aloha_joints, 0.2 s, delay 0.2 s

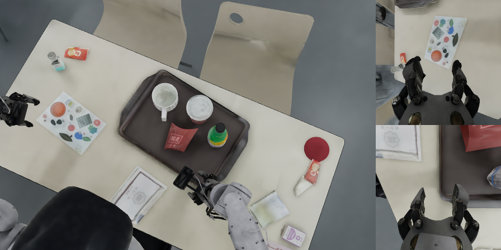R joints -52 -37 31 -104 -46 -37 47, 336 -131 61, 6 51 -86, 99 -12 0, 70. L joints 60 -2 -21 -79 86 -24 47, 309 463 124, 35 -61 -71, -93 -15 -34, 71. Camera 217 -160 1530, 19 10 -98, 44 -90 0
[1.039, -0.027, -0.375, -1.370, 1.499, -0.414, 0.822, 0.59, -0.911, -0.642, 0.546, -1.812, -0.810, -0.641, 0.819, 0.59]

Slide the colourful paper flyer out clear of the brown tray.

[1.039, -0.027, -0.375, -1.370, 1.499, -0.414, 0.822, 0.60, -0.892, -0.448, 0.614, -1.922, -0.687, -0.703, 0.816, 0.60]
